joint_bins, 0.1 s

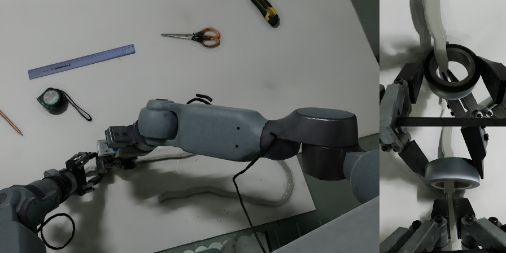R joints -28 87 -39 46 8 -25 -31, 450 146 29, 12 49 -86, 97 -23 0, 6. L joints 48 -63 -3 -53 -136 37 -36, 463 170 29, 27 -60 -75, 83 -26 50, 58. Camera 121 72 1194, 27 -13 -95, -44 -90 0

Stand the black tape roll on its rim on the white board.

128 128 128 128 128 128 128 0 128 128 128 128 128 128 128 115
